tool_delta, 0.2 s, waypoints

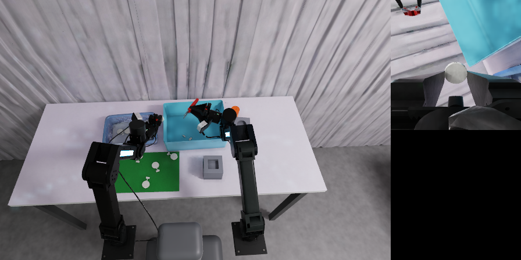R -10 891 710, -95 -14 27, -12 99 7, 26. L -162 915 665, 38 31 87, -38 91 -16, 35. Camera 1096, 1 83 55, 100 -1 0

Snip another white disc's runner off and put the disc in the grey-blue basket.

R500500500500500500499 L474515498486498505465
